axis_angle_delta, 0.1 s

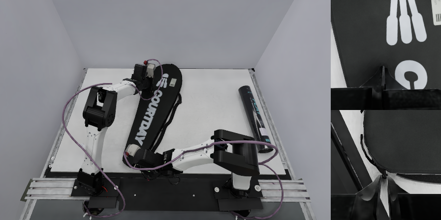R 91 104 17, 28 61 -75, 93 -38 4, 7. L 557 92 47, 69 -34 -64, -37 -92 8, 0. Camera -163 -7 854, 57 1 -82, 1 -100 -1

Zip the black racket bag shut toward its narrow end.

right position: -0.6 1.5 0.1; rotation: 0.98 -0.08 0.16 2.0; gripper: 0.0
left position: -0.2 0.7 -0.7; rotation: 0.72 0.50 0.48 2.1
